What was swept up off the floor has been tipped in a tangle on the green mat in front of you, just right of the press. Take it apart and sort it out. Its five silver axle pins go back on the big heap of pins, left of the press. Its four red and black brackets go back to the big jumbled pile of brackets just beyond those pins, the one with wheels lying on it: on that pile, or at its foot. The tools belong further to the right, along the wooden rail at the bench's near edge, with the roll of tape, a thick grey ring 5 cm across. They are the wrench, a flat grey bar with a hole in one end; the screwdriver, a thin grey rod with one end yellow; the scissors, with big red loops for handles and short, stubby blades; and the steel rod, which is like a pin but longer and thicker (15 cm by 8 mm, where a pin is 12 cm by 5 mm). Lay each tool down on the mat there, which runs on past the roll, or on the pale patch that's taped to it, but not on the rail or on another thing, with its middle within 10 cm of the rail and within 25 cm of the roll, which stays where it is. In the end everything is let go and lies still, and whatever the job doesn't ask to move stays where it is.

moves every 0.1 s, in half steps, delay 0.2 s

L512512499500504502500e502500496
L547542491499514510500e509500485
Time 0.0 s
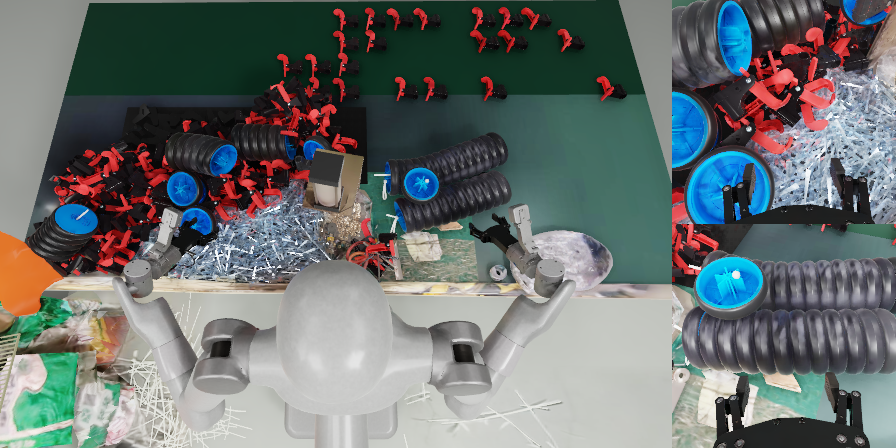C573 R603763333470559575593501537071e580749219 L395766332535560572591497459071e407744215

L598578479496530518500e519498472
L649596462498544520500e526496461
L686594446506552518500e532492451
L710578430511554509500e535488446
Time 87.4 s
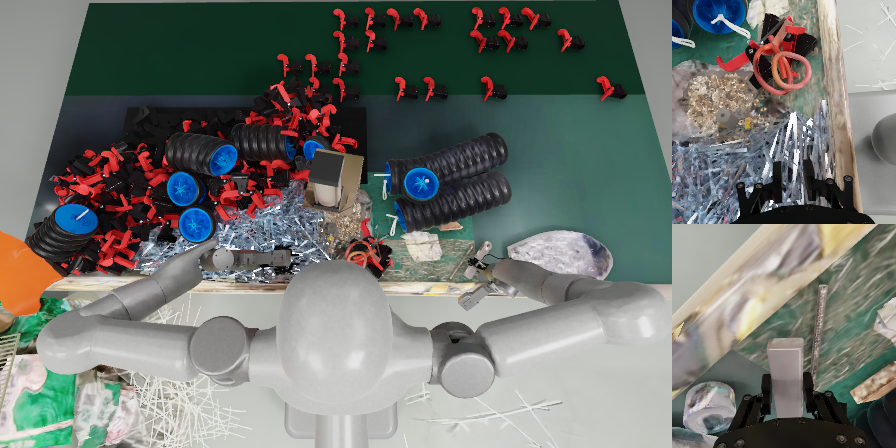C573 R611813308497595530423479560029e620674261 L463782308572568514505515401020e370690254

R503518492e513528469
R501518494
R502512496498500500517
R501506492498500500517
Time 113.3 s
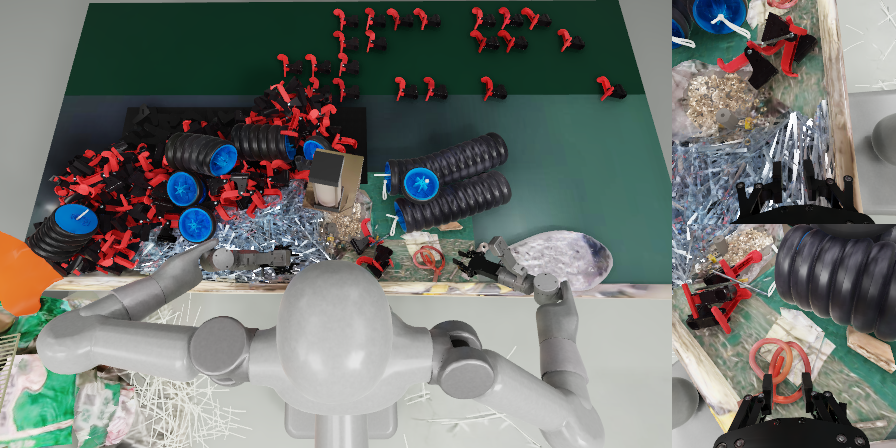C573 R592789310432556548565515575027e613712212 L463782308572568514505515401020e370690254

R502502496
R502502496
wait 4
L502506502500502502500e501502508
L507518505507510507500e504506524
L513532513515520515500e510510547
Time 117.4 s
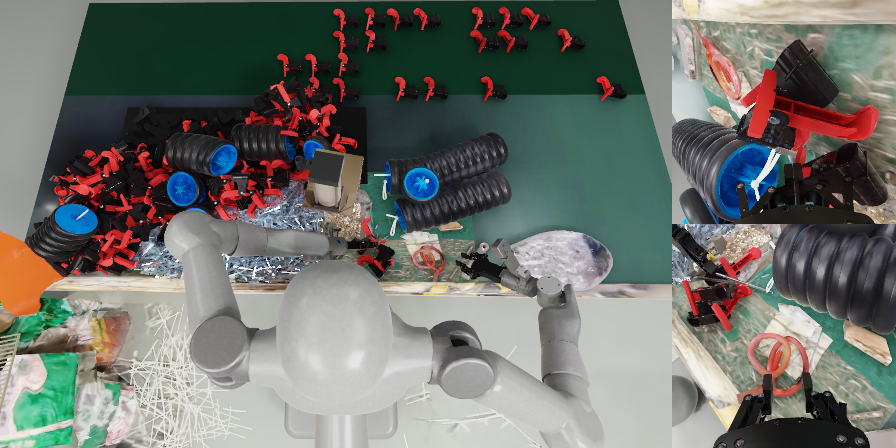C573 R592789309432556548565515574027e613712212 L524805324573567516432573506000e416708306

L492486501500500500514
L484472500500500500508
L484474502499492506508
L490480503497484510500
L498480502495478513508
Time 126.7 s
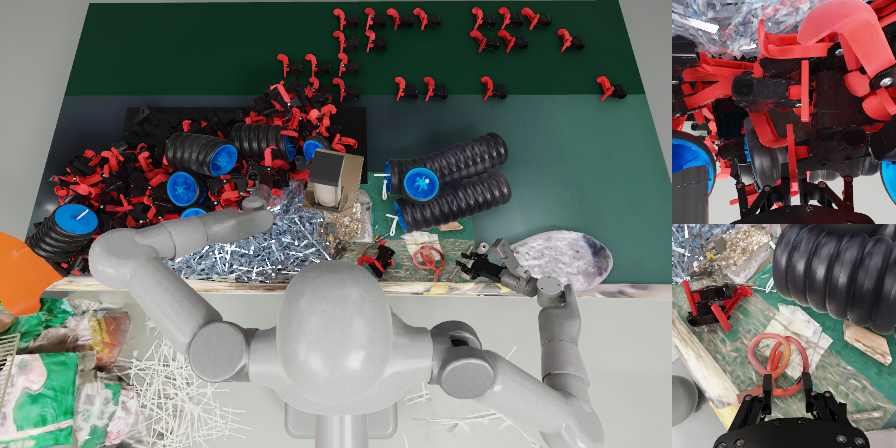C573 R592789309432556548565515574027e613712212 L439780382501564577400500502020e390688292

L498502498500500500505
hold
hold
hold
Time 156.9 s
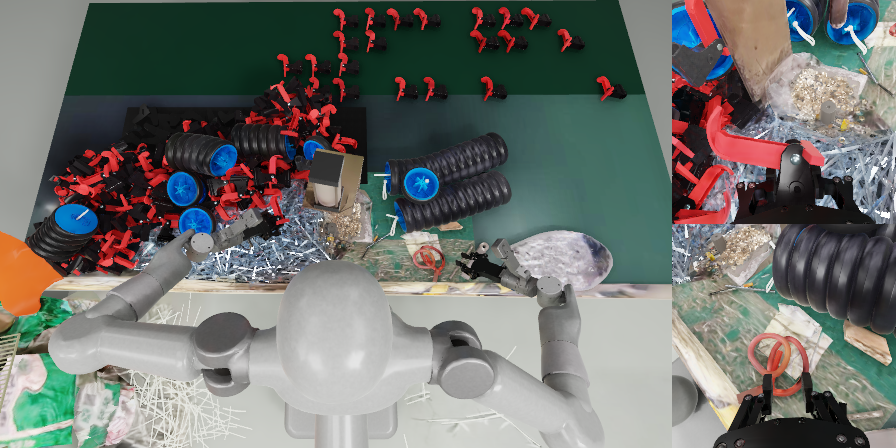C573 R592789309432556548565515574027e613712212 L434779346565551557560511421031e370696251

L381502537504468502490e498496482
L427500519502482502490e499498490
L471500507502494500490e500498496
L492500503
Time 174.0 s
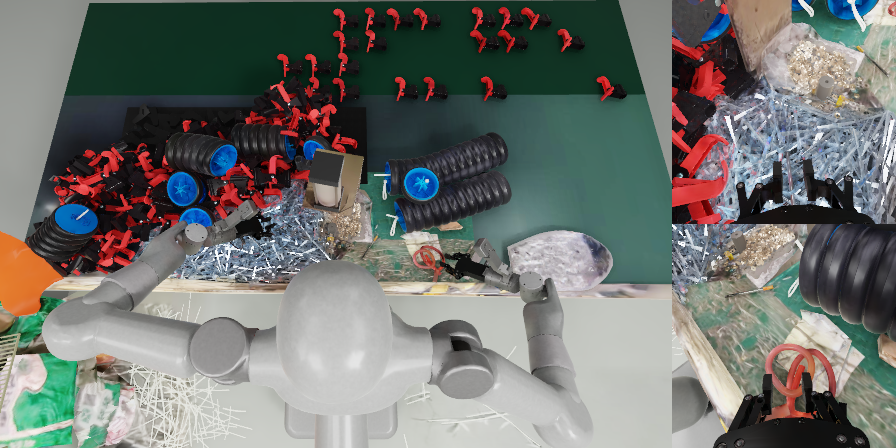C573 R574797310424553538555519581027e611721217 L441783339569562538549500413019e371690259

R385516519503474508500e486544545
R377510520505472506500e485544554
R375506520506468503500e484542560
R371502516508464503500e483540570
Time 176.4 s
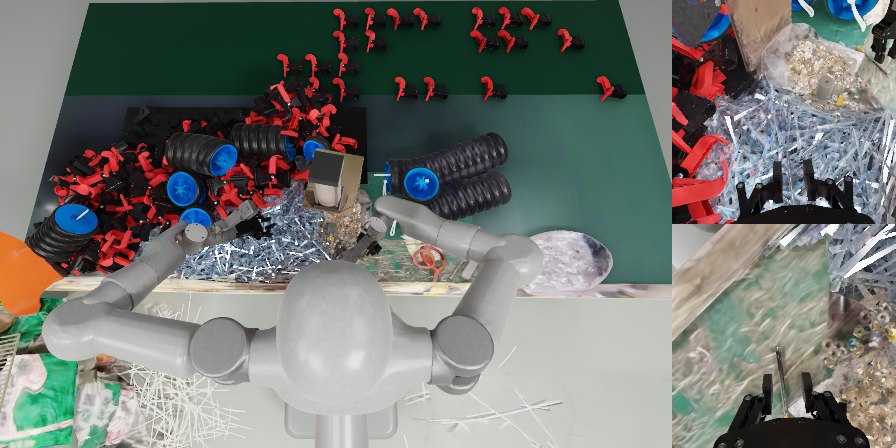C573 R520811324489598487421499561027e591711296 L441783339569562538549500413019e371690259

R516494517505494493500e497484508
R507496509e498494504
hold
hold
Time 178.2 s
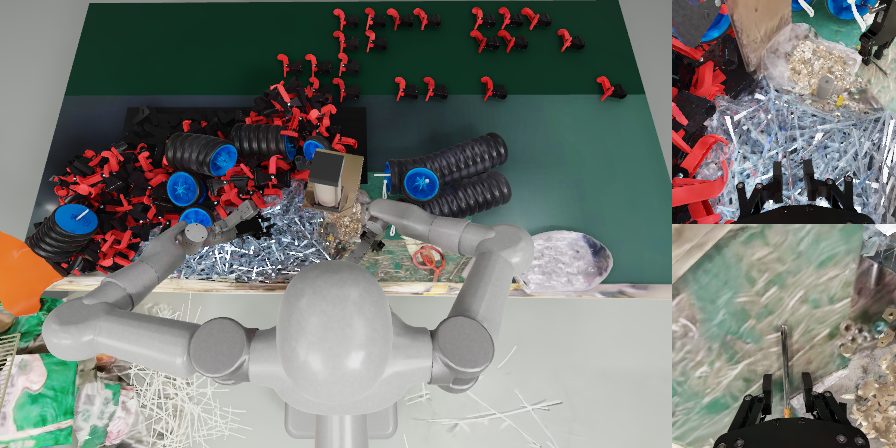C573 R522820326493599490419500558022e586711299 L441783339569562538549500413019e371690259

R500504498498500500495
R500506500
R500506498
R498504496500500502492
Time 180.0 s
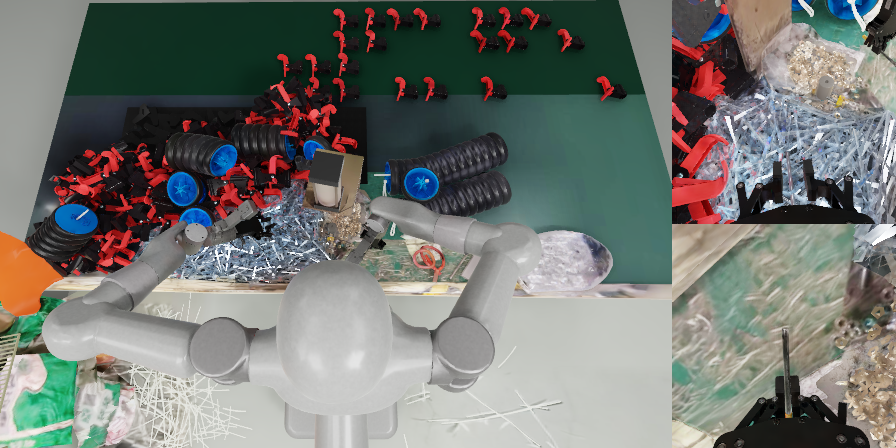C573 R522812326493599490418500558005e589706299 L441783339569562538549500413019e371690259

R501468506
R500468504
R500470502
R498478502
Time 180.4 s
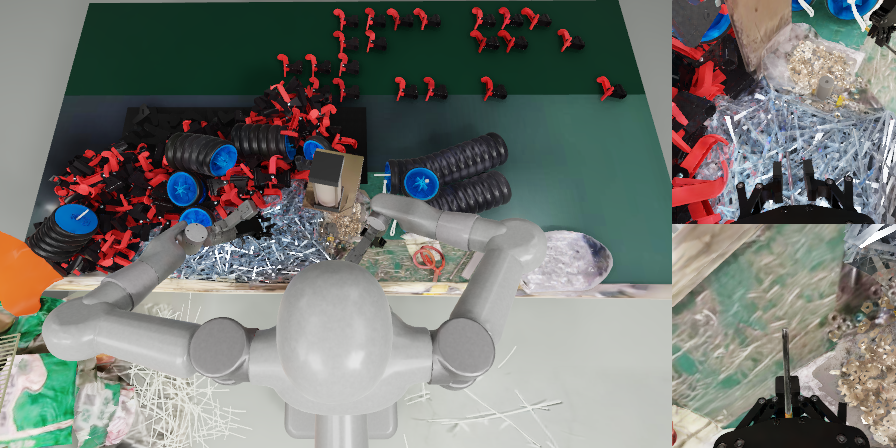C573 R522806326493599490418500558005e590702300 L441783339569562538549500413019e371690259

R498490502
Re498490504
Re496490504
hold
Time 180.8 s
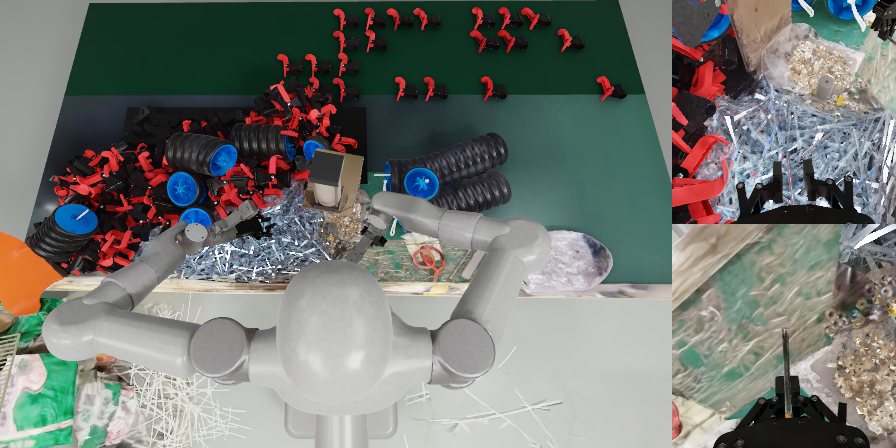C573 R522804326493599490418500558005e590700300 L441783339569562538549500413019e371690259

hold
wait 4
R498502498e502504498
R495504490499502506495e511514489
R492508483497504512495e524528476
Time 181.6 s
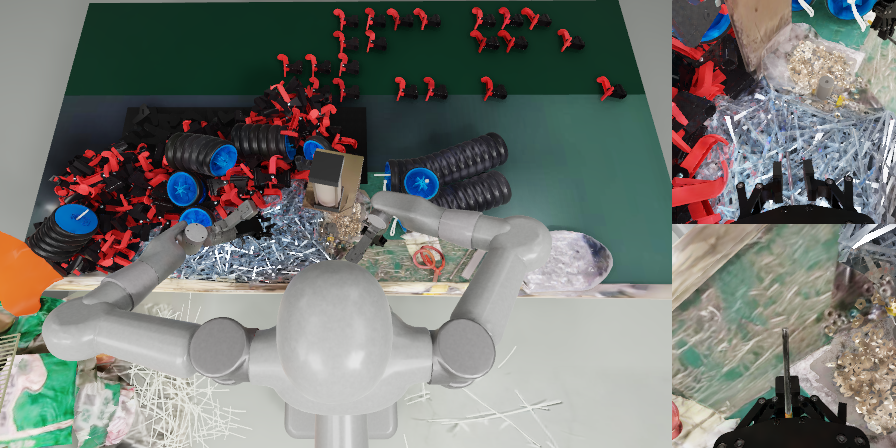C573 R522804326492599490419499558005e591701299 L441783339569562538549500413019e371690259

R494512476498506516495e535542463
R499514472498510518495e543550448
R513516469498512518495e552554433
R532518473500516518495e557552418
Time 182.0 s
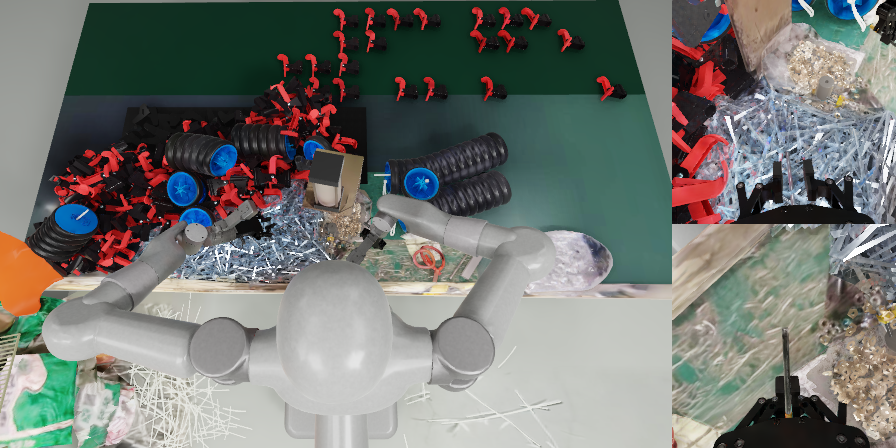C573 R520805323482598491421491561005e597707292 L441783339569562538549500413019e371690259

R554518475503518514495e559544404
R582518478507518507495e560530396
R606516478508518501495e558514390
R630514478509518491495e554496388
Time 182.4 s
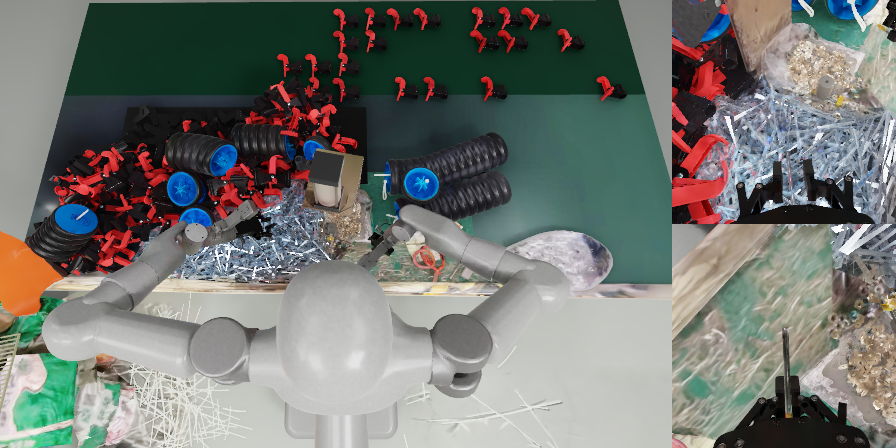C573 R532807321471596500430479569005e609714272 L441783339569562538549500413019e371690259

R648508474511514485495e550476393
R658496471512508479495e545458401
R662486471511504471495e538444414
R652476474511496467495e530434431
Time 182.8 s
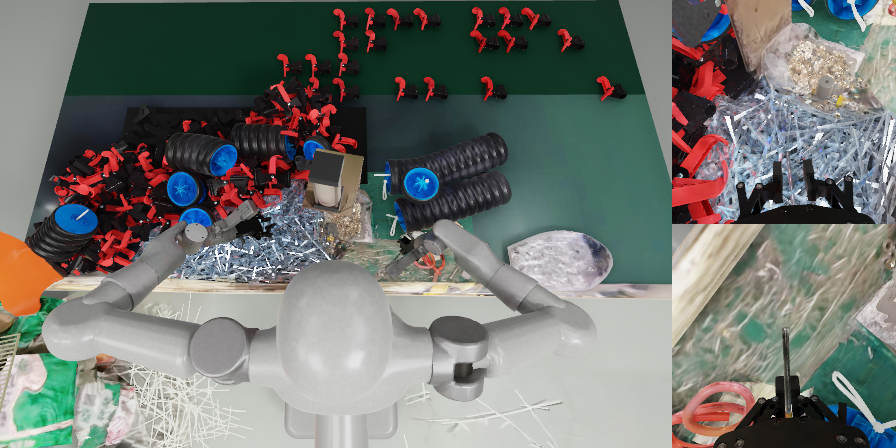C573 R562806318483598512433480572005e618709253 L441783339569562538549500413019e371690259

R638466477511490467495e523428446
R619460481509486467495e518426460
R597460483505484469495e512430477
R571462491504482474495e507440489
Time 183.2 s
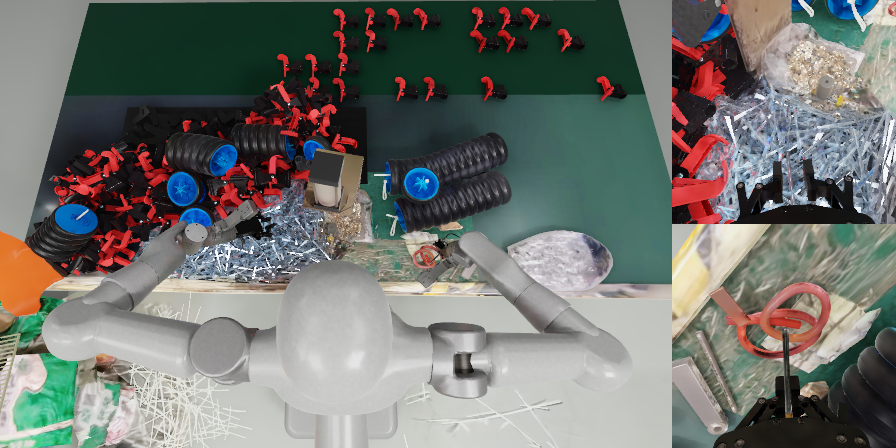C573 R588798316505598521425490565005e623697243 L441783339569562538549500413019e371690259

R554466497504482478495e504450496
R534472503502486484495e502464498
R520482504501492490495e500482500
R508492503e500492500
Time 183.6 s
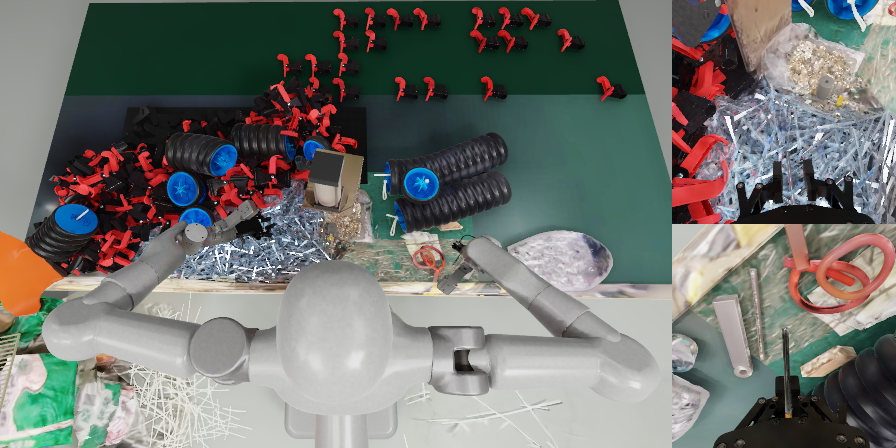C573 R597792316515596524418499557005e624688241 L441783339569562538549500413019e371690259

R504498500
hold
R504498500
R504498500
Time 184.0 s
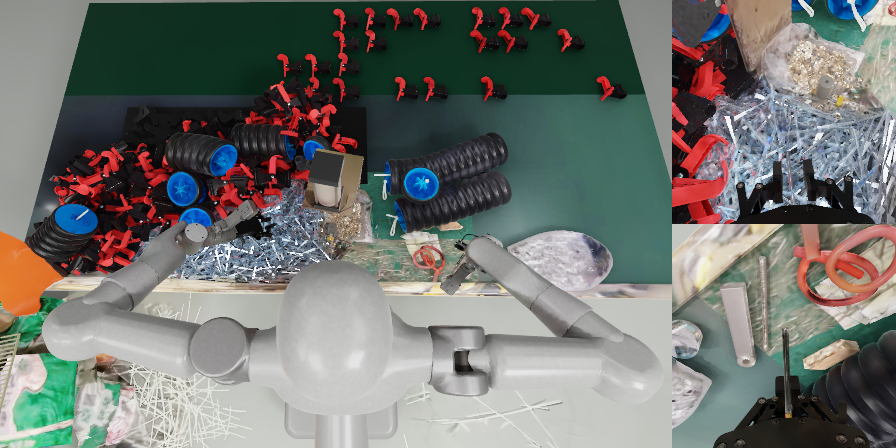C573 R598791316516596524417500556005e624687241 L441783339569562538549500413019e371690259

hold
hold
R500512500
R500524500
R500532498
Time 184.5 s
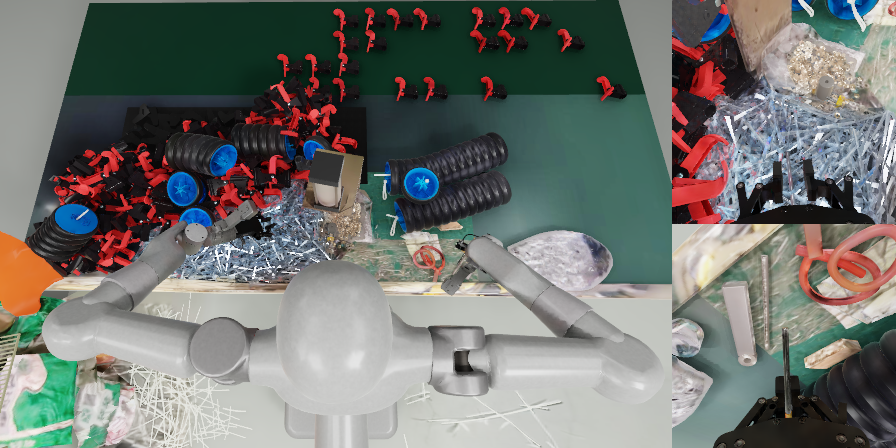C573 R598792316517595525417500555005e624688241 L441783339569562538549500413019e371690259

R500532498
R498520496
R498522496
R500528500
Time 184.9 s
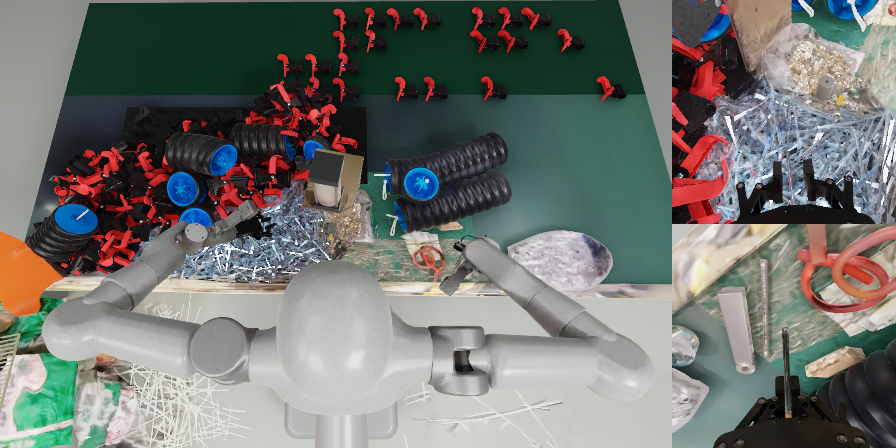C573 R598797316517596524417500555005e624692241 L441783339569562538549500413019e371690259

R500532498
R500532496
R500522496
R500522496
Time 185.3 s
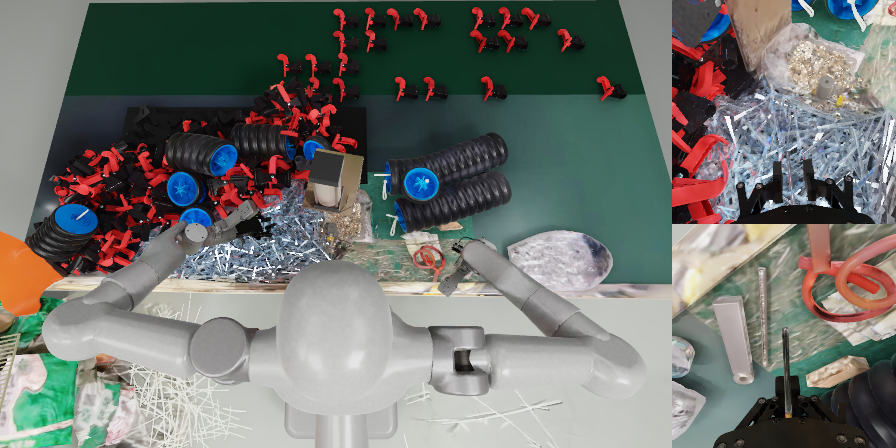C573 R598802317517595525417500555005e623696242 L441783339569562538549500413019e371690259

R500526500
R500532498
R498532498
R500520496
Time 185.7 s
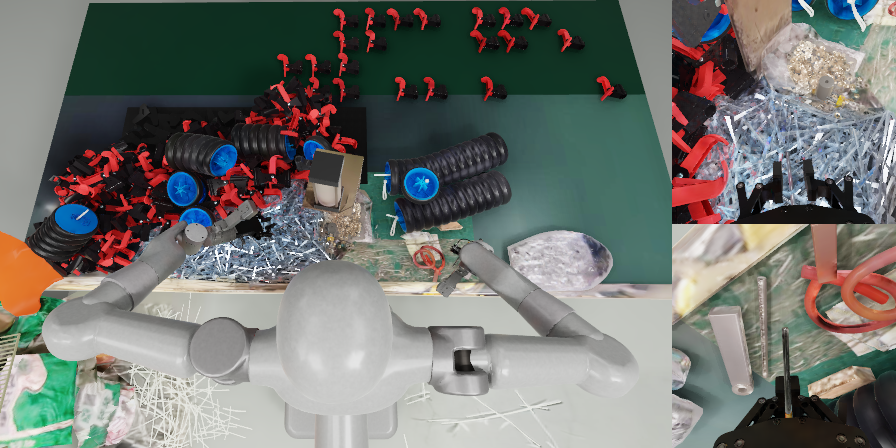C573 R598808317517595525417500555005e623701242 L441783339569562538549500413019e371690259

R500522496
R502528498
R498532496
R498526498
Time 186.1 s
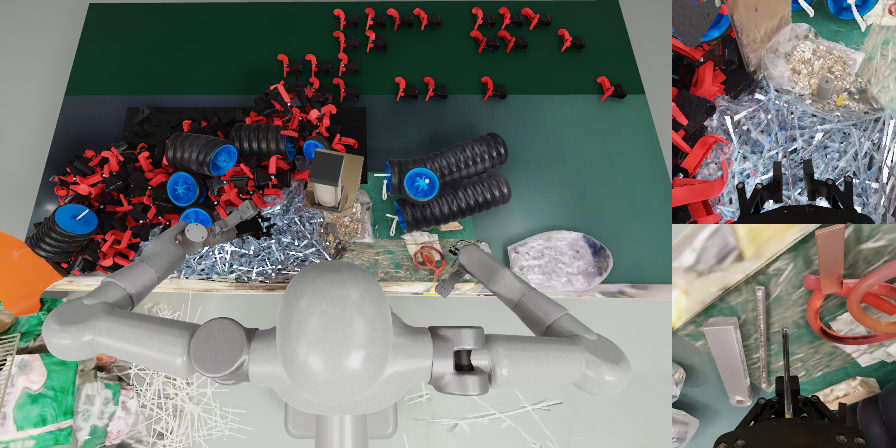C573 R598812316517595525417500555005e622705242 L441783339569562538549500413019e371690259

R500522498
R500520498
R500522498
R500524498
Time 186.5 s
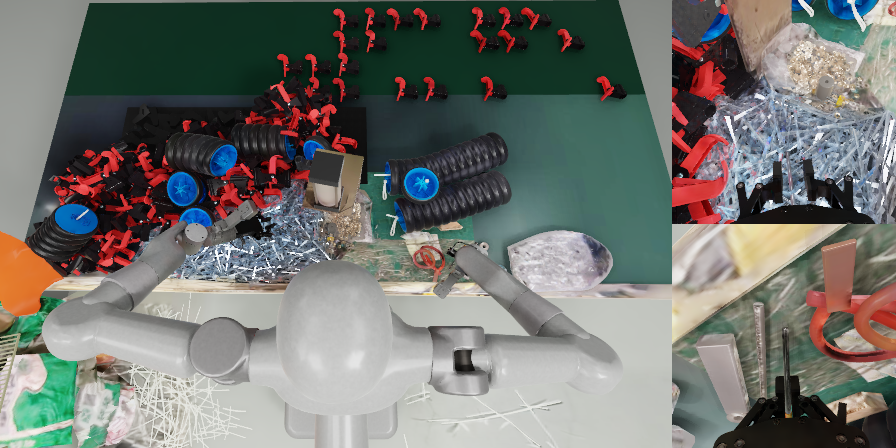C573 R598816317517595525417500555005e621708242 L441783339569562538549500413019e371690259

R498516496498500500517
R497510494498500502517
R500504496500500500514
hold
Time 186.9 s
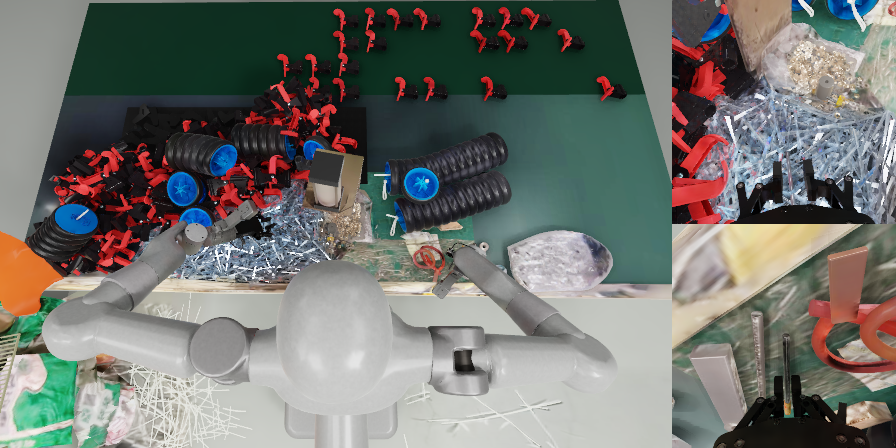C573 R598818317516596525417500555020e620710242 L441783339569562538549500413019e371690259

R502502496
hold
hold
R500488496
R498476496
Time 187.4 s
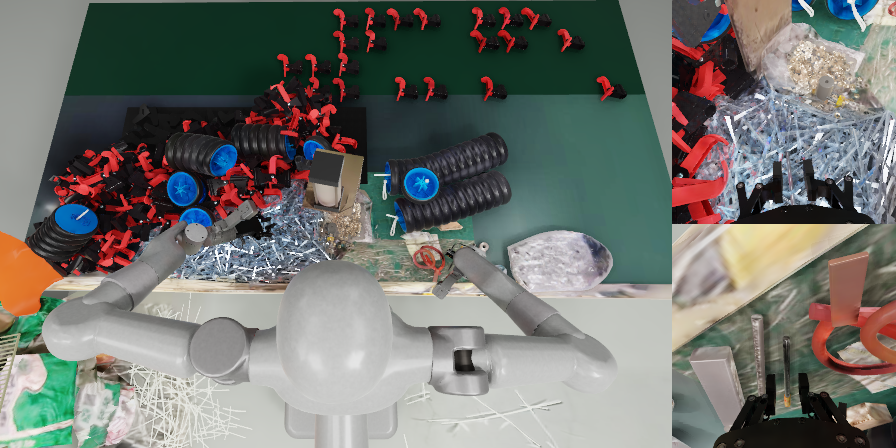C573 R598819316517595525417500555021e620709242 L441783339569562538549500413019e371690259

R500472498
R500472500
R502472500
R502470502
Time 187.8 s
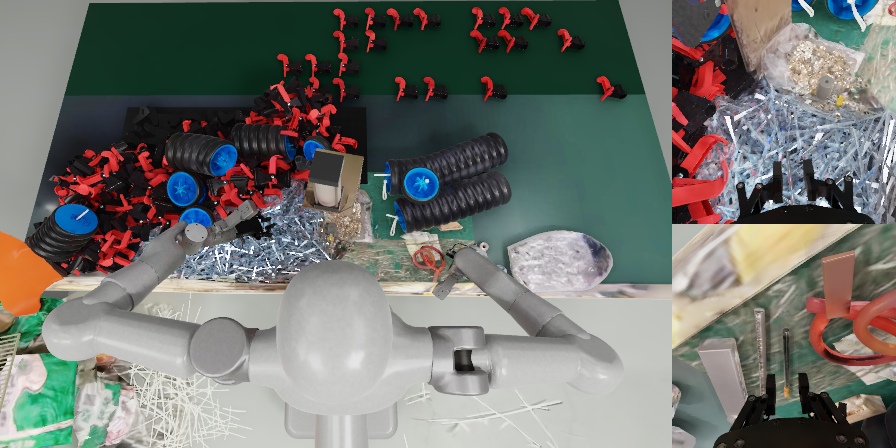C573 R597813315517596524417500555021e622705242 L441783339569562538549500413019e371690259

R502468502
R500472502
R502474502
R500472500
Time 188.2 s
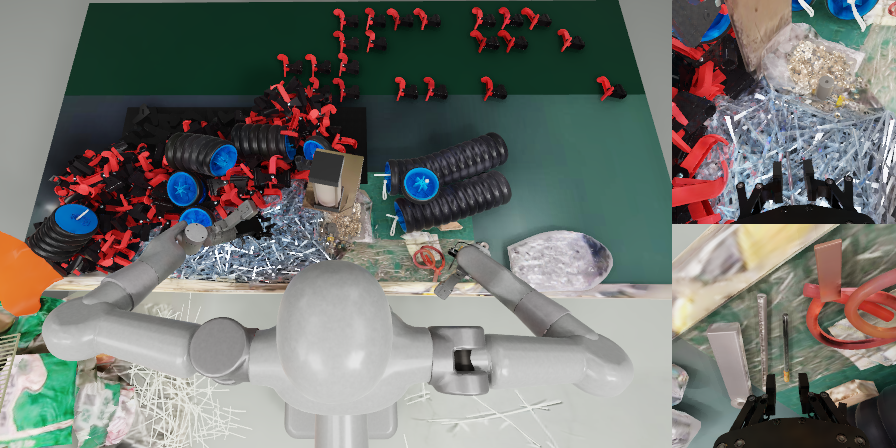C573 R597808315517596524417500555021e623700241 L441783339569562538549500413019e371690259

R502468502
R502468502
R502468502
R502480504
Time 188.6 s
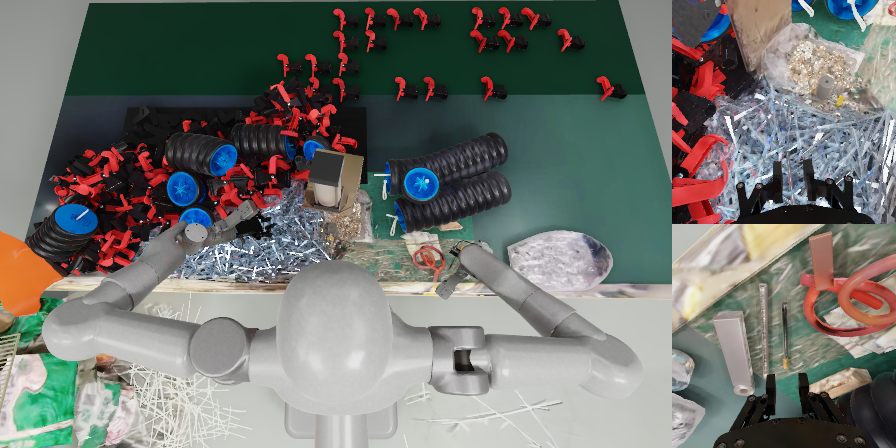C573 R597803314517596524417500555021e623697241 L441783339569562538549500413019e371690259

R503490506
R500496504
R500496504
R500498504
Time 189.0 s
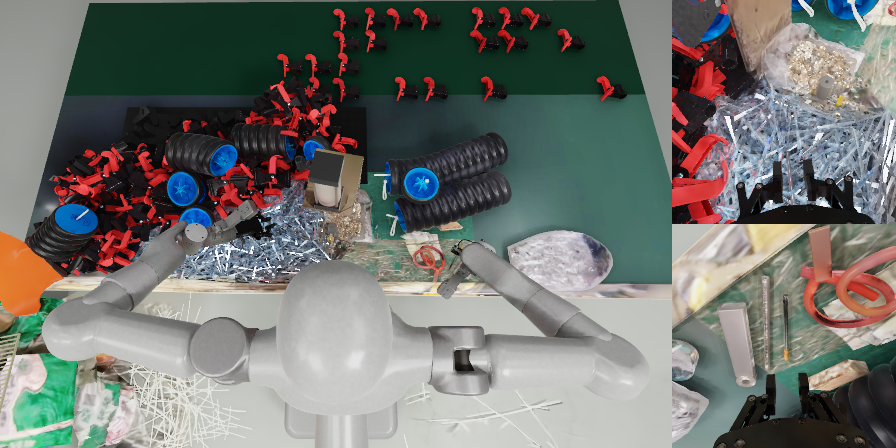C573 R597800315517595524417501555021e624694241 L441783339569562538549500413019e371690259

R500498504
R498498504
R498498504
R500498504
R500496504
R500496504
R500498504
R498498504
R498498504
R498498504
R498498504
R498498504
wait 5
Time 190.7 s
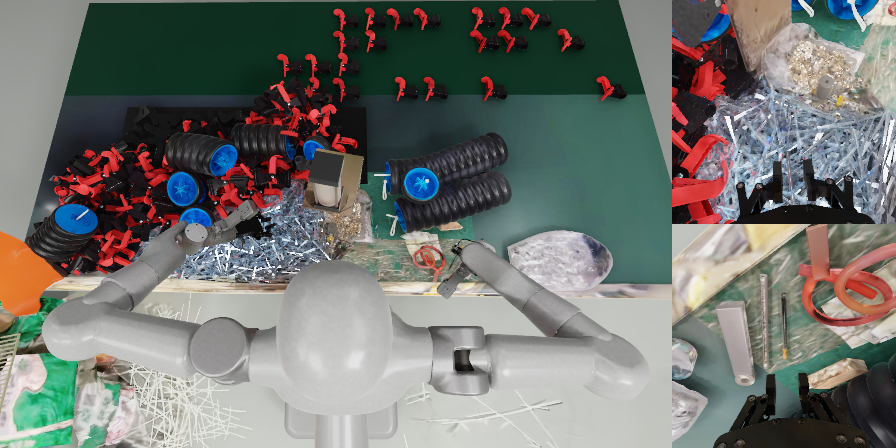C573 R597800315517595525417500555021e624694241 L441783339569562538549500413019e371690259

hold
hold
hold
hold
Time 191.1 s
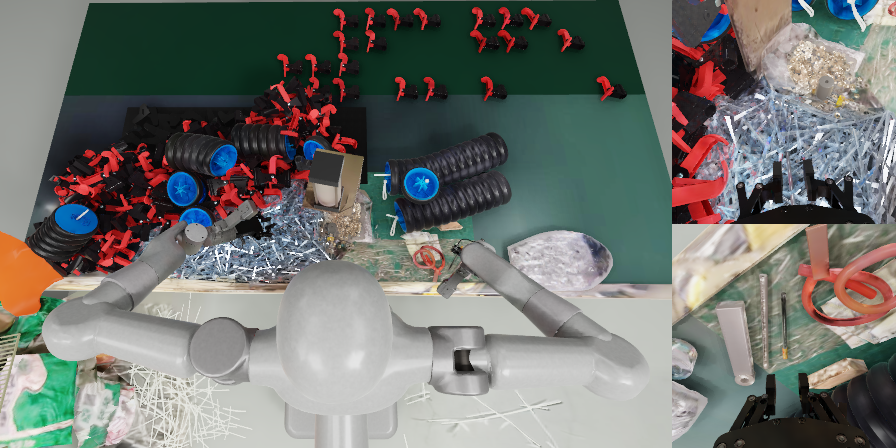C573 R597800315517595525417500555021e624694241 L441783339569562538549500413019e371690259

done
